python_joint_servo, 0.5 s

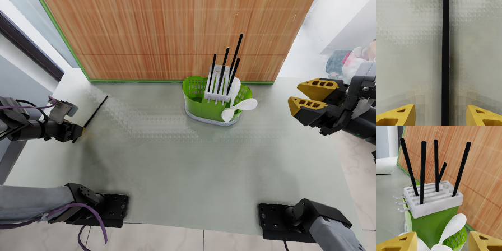R joints -15 49 36 -4 -66 -22, 266 -226 278, 62 78 -12, 79 -60 12, 34. L joints 43 92 46 -29 24 59, 265 466 28, 45 -14 -88, -33 -94 -2, 34. Camera 58 -1 551, 41 5 -91, 6 -100 -3
right.servo_j([-0.253, 0.858, 0.628, -0.063, -1.145, -0.390])
right.gripper.move(0.034)
left.servo_j([0.751, 1.600, 0.802, -0.511, 0.424, 1.034])
left.gripper.move(0.034)

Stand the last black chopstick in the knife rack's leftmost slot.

left.servo_j([0.750, 1.665, 0.802, -0.509, 0.415, 1.034])
